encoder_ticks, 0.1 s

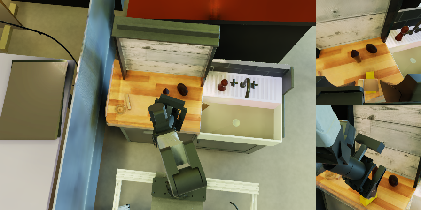R joints 23 89 21 18 25 28, 283 63 141, 70 -16 -70, -24 -97 -2, 74. Camera -35 76 1418, 27 3 -96, 10 -100 0
2308,3061,2286,2254,2331,2364,74

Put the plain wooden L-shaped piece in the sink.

2310,3066,2279,2258,2326,2354,74
